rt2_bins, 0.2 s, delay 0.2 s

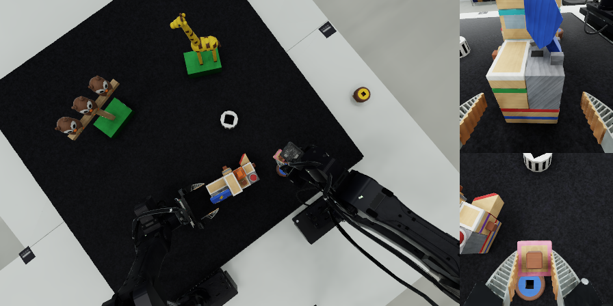R 223 -195 123, 55 20 -81, 31 -95 -3, 30. L 250 69 54, -6 -97 -25, -100 7 -2, 90. Camera 294 -49 833, 5 -3 -100, -57 -82 0

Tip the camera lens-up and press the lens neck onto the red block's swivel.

0 128 128 128 128 128 128 231 128 128 128 128 128 128 0
